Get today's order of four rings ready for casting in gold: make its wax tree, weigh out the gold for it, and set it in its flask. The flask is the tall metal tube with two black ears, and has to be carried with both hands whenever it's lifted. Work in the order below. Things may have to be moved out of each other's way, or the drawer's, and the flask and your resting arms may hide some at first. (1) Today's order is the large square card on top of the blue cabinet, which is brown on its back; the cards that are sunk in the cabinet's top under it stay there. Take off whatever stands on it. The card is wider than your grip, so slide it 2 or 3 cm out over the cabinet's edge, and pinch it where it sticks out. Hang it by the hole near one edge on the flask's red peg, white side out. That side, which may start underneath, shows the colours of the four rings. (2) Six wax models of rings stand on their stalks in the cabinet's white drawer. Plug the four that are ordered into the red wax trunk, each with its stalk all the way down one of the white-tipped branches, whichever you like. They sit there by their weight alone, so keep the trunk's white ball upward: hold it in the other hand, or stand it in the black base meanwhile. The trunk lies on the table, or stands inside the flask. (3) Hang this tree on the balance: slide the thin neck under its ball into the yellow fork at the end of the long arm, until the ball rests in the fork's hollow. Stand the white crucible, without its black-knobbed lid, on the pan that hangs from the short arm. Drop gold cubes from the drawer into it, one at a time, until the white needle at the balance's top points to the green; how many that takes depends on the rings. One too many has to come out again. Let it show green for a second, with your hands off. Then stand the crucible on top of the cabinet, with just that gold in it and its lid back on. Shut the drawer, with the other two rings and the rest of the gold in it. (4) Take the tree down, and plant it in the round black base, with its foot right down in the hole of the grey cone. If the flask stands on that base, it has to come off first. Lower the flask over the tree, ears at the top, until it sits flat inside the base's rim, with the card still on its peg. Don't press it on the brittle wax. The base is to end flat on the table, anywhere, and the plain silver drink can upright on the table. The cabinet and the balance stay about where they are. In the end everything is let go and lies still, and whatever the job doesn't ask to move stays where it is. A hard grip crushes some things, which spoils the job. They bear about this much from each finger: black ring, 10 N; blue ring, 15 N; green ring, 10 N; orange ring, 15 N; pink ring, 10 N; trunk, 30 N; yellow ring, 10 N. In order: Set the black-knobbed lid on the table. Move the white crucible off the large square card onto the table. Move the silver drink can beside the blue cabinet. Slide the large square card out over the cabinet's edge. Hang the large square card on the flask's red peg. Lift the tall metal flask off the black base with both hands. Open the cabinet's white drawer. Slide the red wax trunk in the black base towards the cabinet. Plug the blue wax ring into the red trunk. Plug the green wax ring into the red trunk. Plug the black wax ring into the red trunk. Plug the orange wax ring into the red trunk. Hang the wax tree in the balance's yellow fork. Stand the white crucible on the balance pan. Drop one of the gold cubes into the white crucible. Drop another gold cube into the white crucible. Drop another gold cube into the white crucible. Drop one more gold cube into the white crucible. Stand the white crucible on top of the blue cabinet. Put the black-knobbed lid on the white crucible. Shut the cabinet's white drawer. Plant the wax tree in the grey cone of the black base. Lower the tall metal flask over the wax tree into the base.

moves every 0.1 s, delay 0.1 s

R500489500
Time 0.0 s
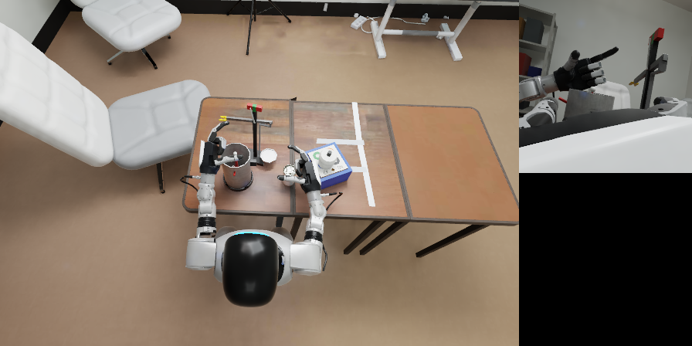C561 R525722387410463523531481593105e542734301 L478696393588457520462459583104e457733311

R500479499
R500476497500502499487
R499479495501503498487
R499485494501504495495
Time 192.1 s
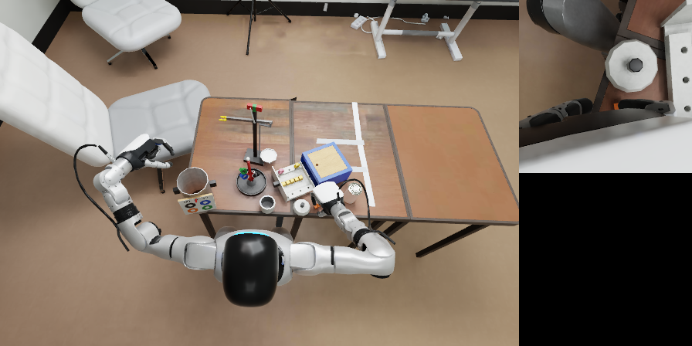C561 R555755356478597491469501595028e577682293 L427700376577564502501496600027e418697310

R499488520509492499500
R498488520509491499500
R497488520509492499500
R497489519509492499500
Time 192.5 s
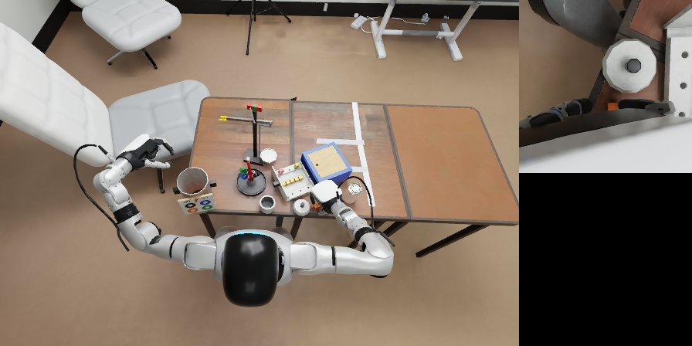C561 R556756358480598491461501592028e577686294 L427700376577564502501496600027e418697310

R497488520509492499500
R497487519509494500500
R498486517508497500500
R497486515507498501500
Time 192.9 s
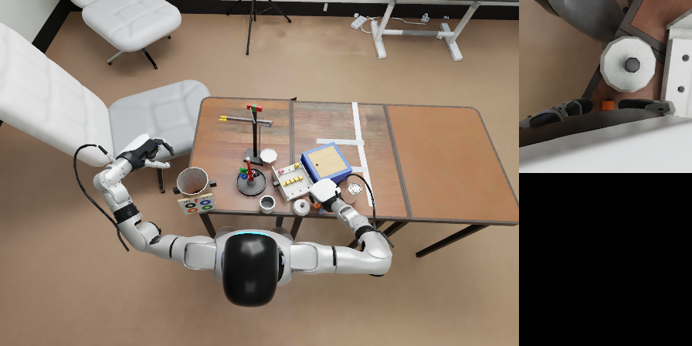C561 R556757359483598491455500589028e577688295 L427700376577564502501496600027e418697310

R496485515507499501500
R497485515508499502500
R497484516508499502500
R498487513507499501500
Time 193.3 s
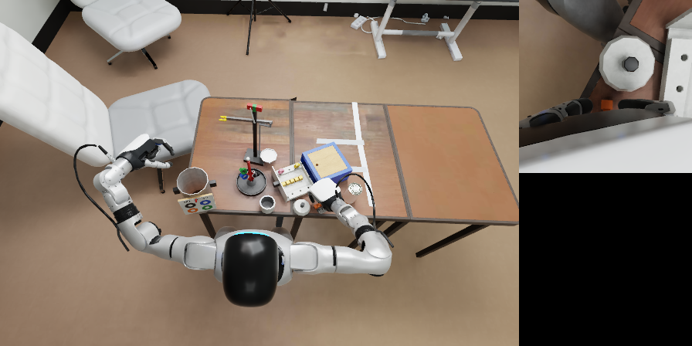C561 R556756359484598492454500589028e577688295 L427700376577564502501496600027e418697310

R498491508504500501500
R499496504
R499498502
hold
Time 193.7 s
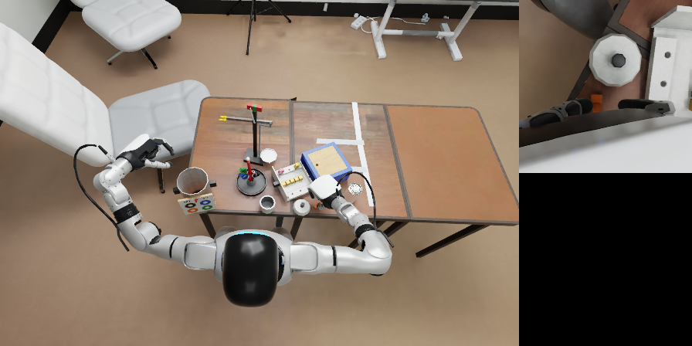C561 R555754363483598497454495588028e577688295 L427700376577564502501496600027e418697310

hold
hold
R502503496 L512504505501503501500
R504507491501502500500 L524509509502506502500
R504510492 L535514512502508503500
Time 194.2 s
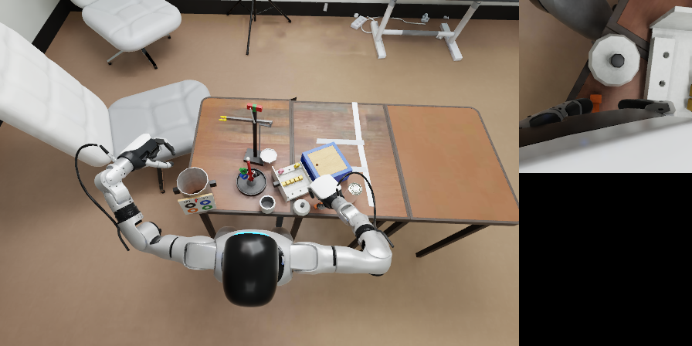C561 R555754362482598498454493589028e577688295 L429700377577564501503495600027e419698310

R502512494 L537515513502508503500
R500512497 L536515513502507503500
R502509497 L535514512502507504500
R503506497 L537514512502507504500
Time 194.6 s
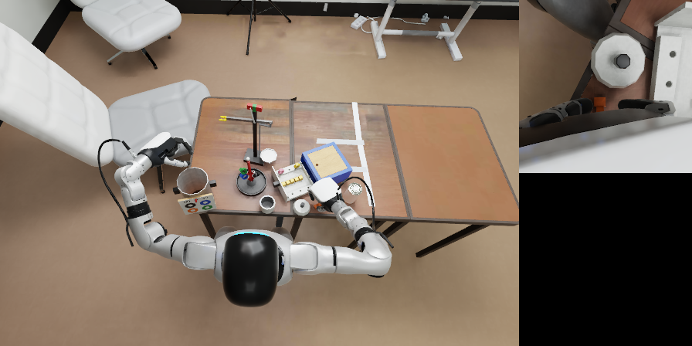C561 R555756361481598499456492589028e578689294 L442705381575566495513492599027e421703312

R502504496 L537513513502507504500
R501504497 L537513513502506504500
R501504497 L538515512501506504500
R501503497 L536514512501505504500
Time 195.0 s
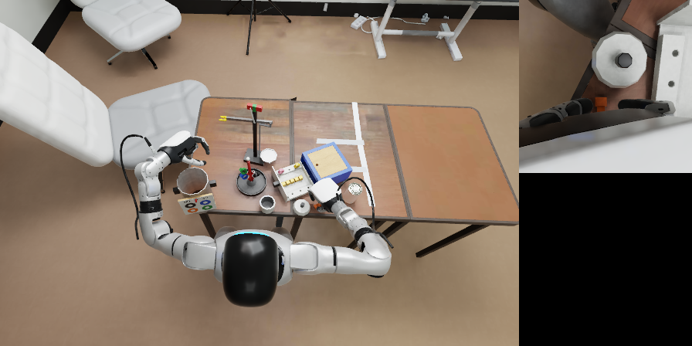C561 R556757361482598499455492589028e578689294 L455710384572569490522491597027e424707316

R501502498 L536514512501505503500
R501502498 L537515511500504503500
L536515510499504503500
L533515509499503501500
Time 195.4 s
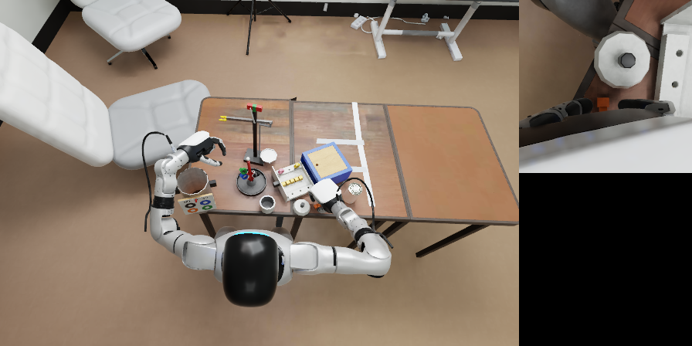C561 R556757361482598499455493589028e578689294 L468715387570570485528493596027e427710320

L528513508499502499500
L525511507499502498500
L516505505
L514504504500500498500
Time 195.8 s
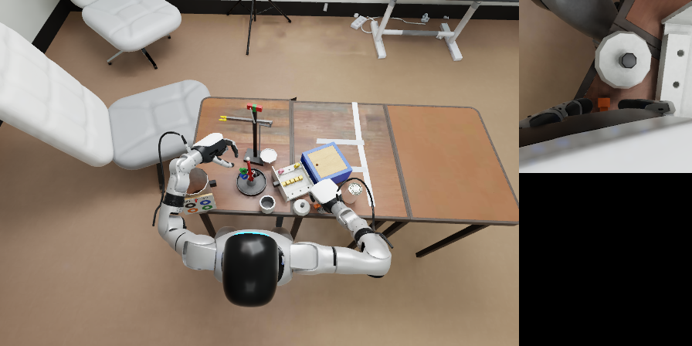C561 R556757360482598498455493589028e578689294 L478721388570568480531495595027e431712323

L512504504499500497500
L514504503499500496500
L511504503499500496500
L508502502
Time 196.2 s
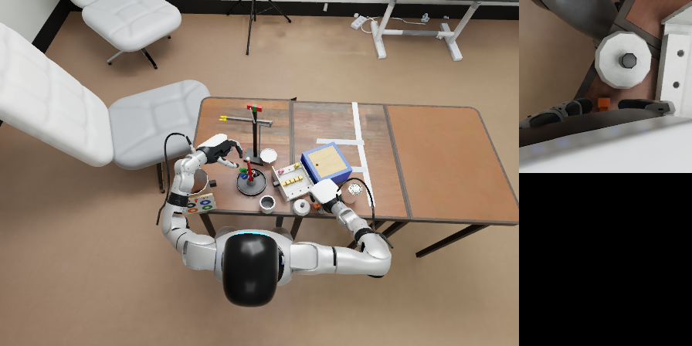C561 R556757360482598498455493589028e578689294 L482722389573565479531496595027e433714324

L508503502500500497500
L509504501500500496500
L510504501500501496500
L508503501500501496500
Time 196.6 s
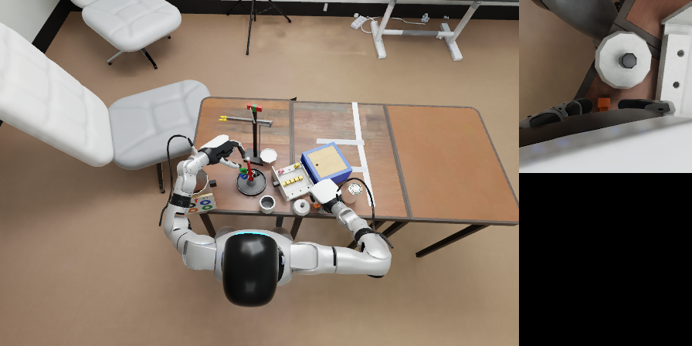C561 R556757360482598498455493589028e578689294 L484724389576562479530496595027e435715324

L507500501
L506499500
L505498500
L505498499
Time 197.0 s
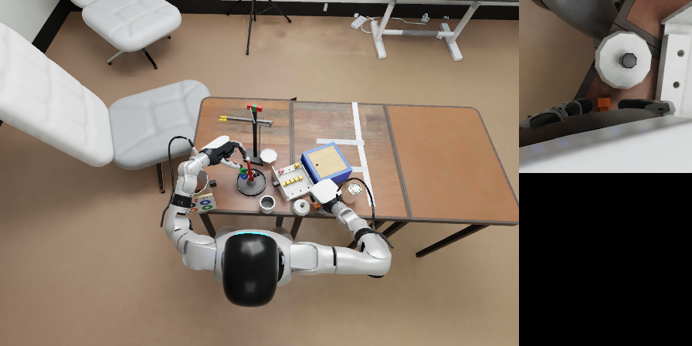C561 R556757360482598498455493589028e578689294 L484725390577560478530496595027e435716324

L505498499
L504498499
L503498500
L502499500
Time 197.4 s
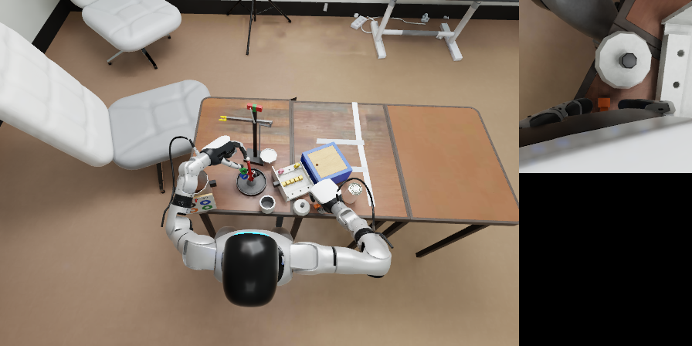C561 R556757360482598498455493589028e578689294 L485725389577559478530496595027e436716324

hold
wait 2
R500498500501500498500
R500497500502500496500
R499496501503500494500
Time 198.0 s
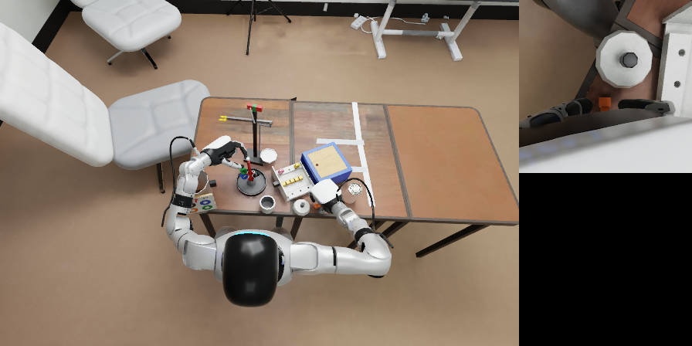C561 R556757360484599499455494589028e577689294 L486725389577559478531495595027e436716324

R498495501503500494500
R499495502504501494500
R500496501503501494500
R500497502504500493500
